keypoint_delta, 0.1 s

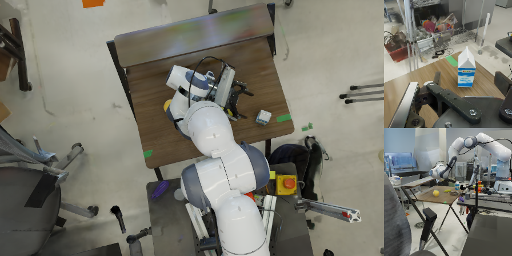R 210 1261 307, 88 41 -26, -30 4 -95, 88. Camera 1367, -1 98 18, 100 1 0

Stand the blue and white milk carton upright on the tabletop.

R501495501498508489491499491
